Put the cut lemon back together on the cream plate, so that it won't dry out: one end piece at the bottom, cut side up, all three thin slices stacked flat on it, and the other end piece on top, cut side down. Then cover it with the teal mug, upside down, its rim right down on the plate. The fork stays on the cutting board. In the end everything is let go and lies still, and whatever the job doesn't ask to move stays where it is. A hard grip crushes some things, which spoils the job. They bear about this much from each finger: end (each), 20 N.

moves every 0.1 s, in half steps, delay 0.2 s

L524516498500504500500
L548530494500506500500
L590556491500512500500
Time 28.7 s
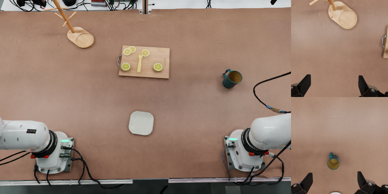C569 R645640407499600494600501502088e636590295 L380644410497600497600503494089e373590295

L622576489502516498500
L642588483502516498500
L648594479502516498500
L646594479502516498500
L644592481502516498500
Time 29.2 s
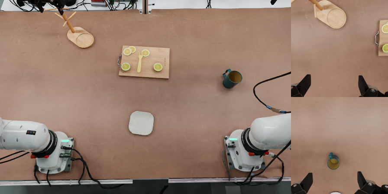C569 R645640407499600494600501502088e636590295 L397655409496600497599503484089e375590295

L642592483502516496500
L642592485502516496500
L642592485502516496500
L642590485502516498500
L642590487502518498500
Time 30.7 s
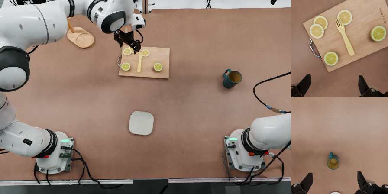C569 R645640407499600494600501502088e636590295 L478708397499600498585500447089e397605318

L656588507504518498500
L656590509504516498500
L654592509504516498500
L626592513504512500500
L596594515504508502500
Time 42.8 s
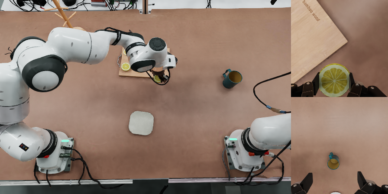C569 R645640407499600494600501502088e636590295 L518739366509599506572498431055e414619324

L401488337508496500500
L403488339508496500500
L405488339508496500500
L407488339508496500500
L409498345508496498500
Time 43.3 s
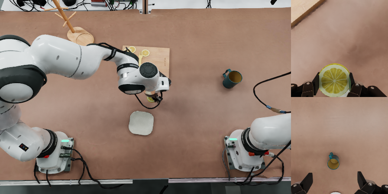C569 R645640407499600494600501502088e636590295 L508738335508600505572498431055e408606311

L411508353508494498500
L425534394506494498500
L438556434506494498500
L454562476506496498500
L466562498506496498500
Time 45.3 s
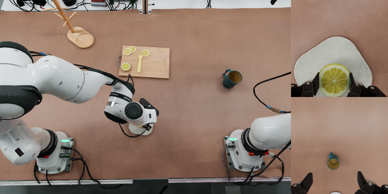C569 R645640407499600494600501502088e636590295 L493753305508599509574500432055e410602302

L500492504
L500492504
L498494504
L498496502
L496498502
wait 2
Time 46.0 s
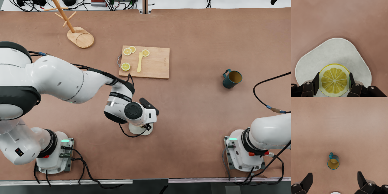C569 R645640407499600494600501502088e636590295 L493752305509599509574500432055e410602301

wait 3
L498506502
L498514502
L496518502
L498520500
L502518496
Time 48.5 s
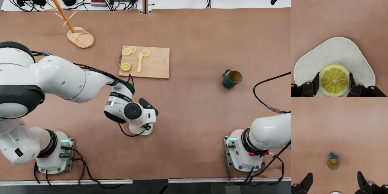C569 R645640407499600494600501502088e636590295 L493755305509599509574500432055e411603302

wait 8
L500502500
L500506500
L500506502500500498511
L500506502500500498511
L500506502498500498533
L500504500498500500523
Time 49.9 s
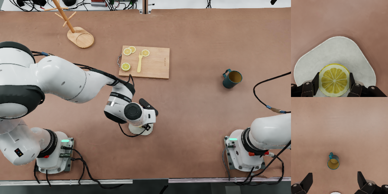C569 R645640407499600494600501502088e636590295 L493755305508599509573500432056e411603302

L500478502498500500521
L500450502498500500507
L494414528
L484384560500504500500
L469398614504508498500
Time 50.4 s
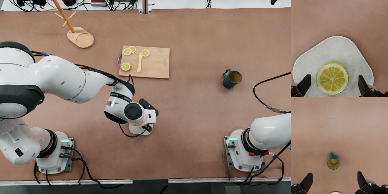C569 R645640407499600494600501502088e636590295 L493753304508599508574499433089e410603302

L455428650506510500500
L443464666504510500500
L441488662500510502500
L447496658498512500500
L461496658498512500500
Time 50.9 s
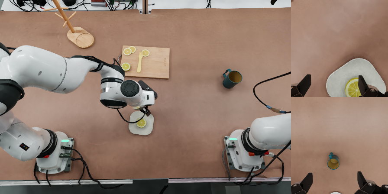C569 R645640407499600494600501502088e636590295 L490740327509599510571500430089e400597302

L473496658498512498500
L479502658496512498500
L479506658494512498500
L479508660492512498500
L479508662492512498500
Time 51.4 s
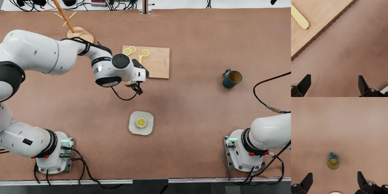C569 R645640407499600494600501502088e636590295 L481739358509599511567502425089e395599310

L481508662494512498500
L481508664494512498500
L483506662494514498500
L483506664494514496500
L483506666494514496500
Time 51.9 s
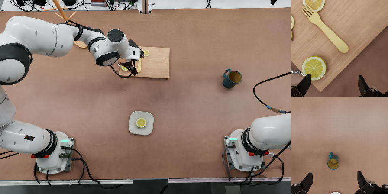C569 R645640407499600494600501502088e636590295 L474739389509599510562503421089e392607324

L483512664494512496500
L485516664494512496500
L493540630494510494500
L501564596494508494500
L508572554494506494500
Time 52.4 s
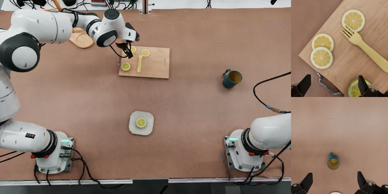C569 R645640407499600494600501502088e636590295 L468740419509599510556503417089e390618336

L510570528494506496500
L510552516496506496500
L510534514500506498500
L508514514502506498500
L506502514504506498500
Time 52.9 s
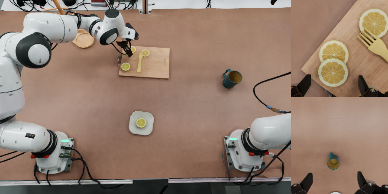C569 R645640407499600494600501502088e636590295 L468752426510599506556499417089e391630345

L506496514504506498500
L504496514504504498500
L504496514504504498500
L502498514
L502498512
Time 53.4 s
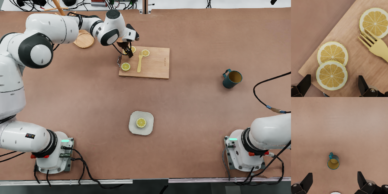C569 R645640407499600494600501502088e636590295 L468754426510599506555499417089e392631345

L502500508
hold
hold
hold
hold
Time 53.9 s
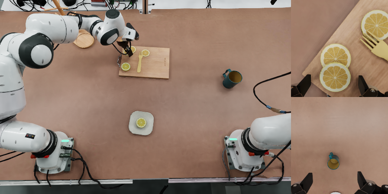C569 R645640407499600494600501502088e636590295 L468753428511599507554500416089e392631345

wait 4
L500498498
L498496498
L498496498498500500491
L498498496498500500491
L498498496498500500484
L498498496498500500492
L498498496498500500487
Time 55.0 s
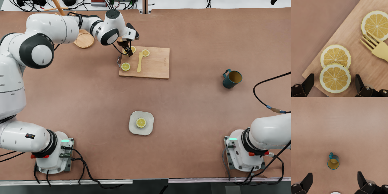C569 R645640407499600494600501502088e636590295 L468754428511599507554500416079e392632345

L498498496498500500494
L498498496498500500490
L498498496498500500495
L498498496498500500479
L498500494498500500483
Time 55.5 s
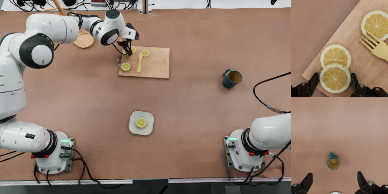C569 R645640407499600494600501502088e636590295 L469753429511599507553500416064e392632345

L498500494498500500485
L498502492498500500488
L498502494500500500488
L498502494500500500488
L498502494
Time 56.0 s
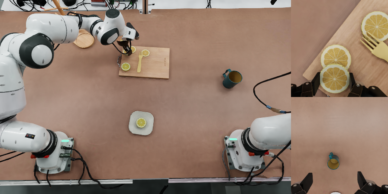C569 R645640407499600494600501502088e636590295 L469753429511599507554500416057e392631345

L498502494
L498502494
L498502494
L498502494
L498502494
L498474492
L498444490
L506424448
L511408412498500504490
L515422368498498506490
L515442340500496508490
L513464326500496508490
L515476328502494508490
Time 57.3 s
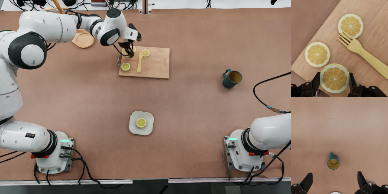C569 R645640407499600494600501502088e636590295 L473745419513599504552497414057e391624341

L517480332504494506490
L521478338506494504490
L525474342506494504490
L527472344506494504490
L529470346506494504490
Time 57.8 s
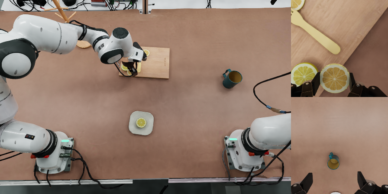C569 R645640407499600494600501502088e636590295 L478744381507600500552496414057e393610328

L533470348506494502490
L535472348506494500490
L537472350506494500490
L537472350506494500490
L541472350506494500490
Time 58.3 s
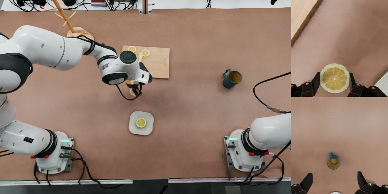C569 R645640407499600494600501502088e636590295 L483744347503600498552497414057e397603316

L543472350506494500490
L545472350506494498490
L541492376506496498490
L537510404506496498490
L530526450508494496490
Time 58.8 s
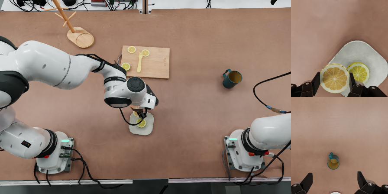C569 R645640407499600494600501502088e636590295 L488744315499600497552498415057e402600307

L528538484508496494490
L530540504506496494490
L532538512502496494490
L534524512502496494490
L538512512502496492490
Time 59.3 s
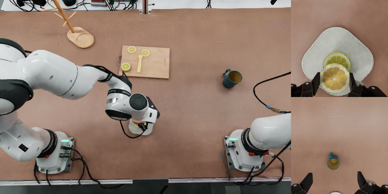C569 R645640407499600494600501502088e636590295 L488749304497600499552500415057e406601304

L542500512504496492490
L542494512506498492490
L542492512506498492490
L542492512506498492490
L536494510504498494490
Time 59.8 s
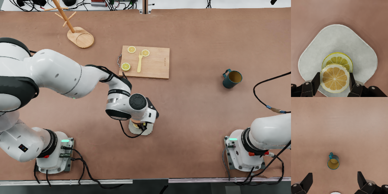C569 R645640407499600494600501502088e636590295 L488752304497600498553499415057e408603306

L524498506
L512502504
L502506502
L498504500
hold
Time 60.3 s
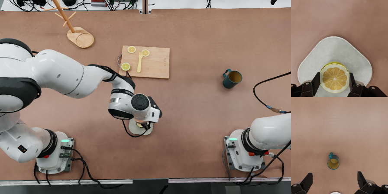C569 R645640407499600494600501502088e636590295 L493751305501600500553500415057e409603306

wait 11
L498496502
L498498502
L498498504
L494498502
L492498502
L492498502500500500514
L492496502500500500509
L492496502500500500532
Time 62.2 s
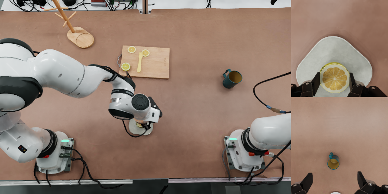C569 R645640407499600494600501502088e636590295 L493751305500600499553499415057e409604307

L492496502500500500522
L490470504500500500521
L490444506500500500507
L484426544
L473420586
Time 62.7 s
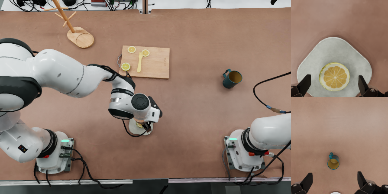C569 R645640407499600494600501502088e636590295 L494750305501600499554499416089e408603306

L463442630
L461468652
L465490658498504504500
L473504656494504504500
L483508656494504504500
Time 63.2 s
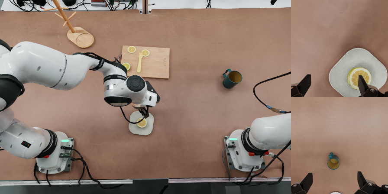C569 R645640407499600494600501502088e636590295 L490739325502600502554501416089e399598305

L491512654492504502500
L495518656490506502500
L497522658490506502500
L495526662490506502500
L495528664492506502500
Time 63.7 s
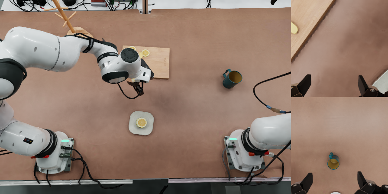C569 R645640407499600494600501502088e636590295 L483736356501600504553502416089e396601313

L495530666492506502500
L495530666492506502500
L495532668492506504500
L495532670492508504500
L493534672494508502500
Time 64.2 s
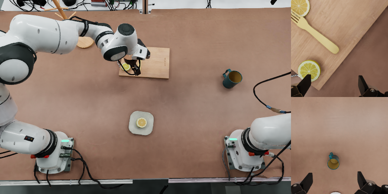C569 R645640407499600494600501502088e636590295 L479735386502600503553502415089e395609325

L493536672494506502500
L491544670494506502500
L491552668492506502500
L497580632492506502500
L501606598494506502500
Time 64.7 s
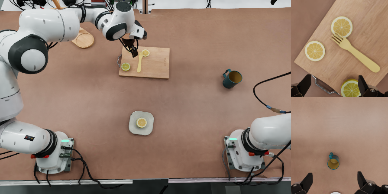C569 R645640407499600494600501502088e636590295 L475735418501600503551502414089e396622338

L508616554494506504500
L512610522494506504500
L512588506496506506500
L510568504498506506500
L506550504500506504500
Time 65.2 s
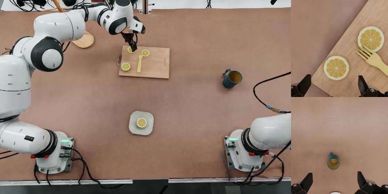C569 R645640407499600494600501502088e636590295 L474747432503600500551499414089e399638346

L502538504500504504500
L500536504500504504500
L500534504500504504500
L500536504498504504500
L500536504498504504500
L502534502
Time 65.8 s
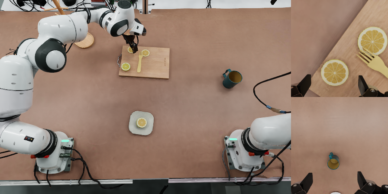C569 R645640407499600494600501502088e636590295 L475750432502600500551499414089e401642347

L504526500
L502514500
hold
L496492500
L494490500
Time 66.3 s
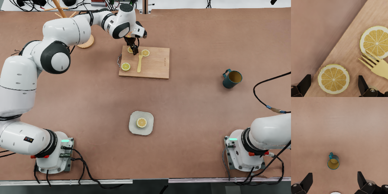C569 R645640407499600494600501502088e636590295 L476755433501600500549499413089e402645348

L496492498
L498496494
L498498494
L498498494
L498498494
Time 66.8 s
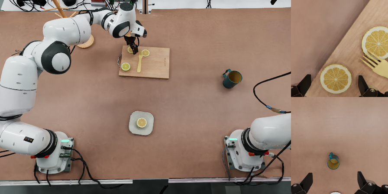C569 R645640407499600494600501502088e636590295 L475754433500600500549499413089e403646348

L498498494
L498498494
L498498494
L498498494
L498496494
L498496496
L498496498
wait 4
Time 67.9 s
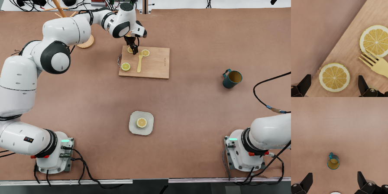C569 R645640407499600494600501502088e636590295 L475754433500600499549499413089e402645348

hold
L500500502
L502498502
L504498502500500498491
L504498500500500498491
L504498500500500500492
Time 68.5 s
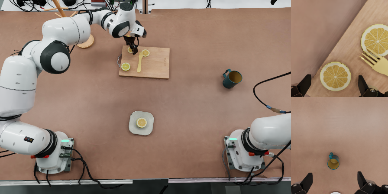C569 R645640407499600494600501502088e636590295 L475754433500600499549499413089e402645348

L504498500
L504500500
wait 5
L502500502500500500492
L502500502500500500492
L502500502500500500492
hold
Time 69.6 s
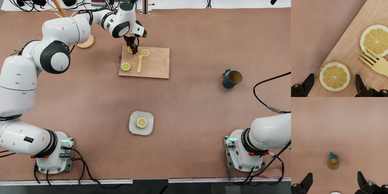C569 R645640407499600494600501502088e636590295 L475754433500600499549499413076e402645348

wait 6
L500502500500500500494
L500504500500500500494
L500504500500500500495
hold
hold
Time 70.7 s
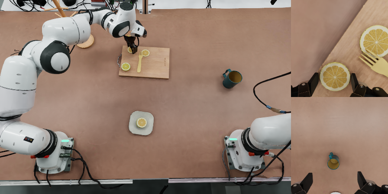C569 R645640407499600494600501502088e636590295 L475753433500600499549499413066e402645348

hold
hold
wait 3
L500500502502500500495
L500500502502500500495
L500500502502500500495
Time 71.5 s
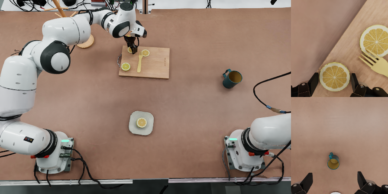C569 R645640407499600494600501502088e636590295 L475754433500600499549499413066e402645348

hold
hold
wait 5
L500502500500500500484
L500502500500500500484
L498502500500500500485
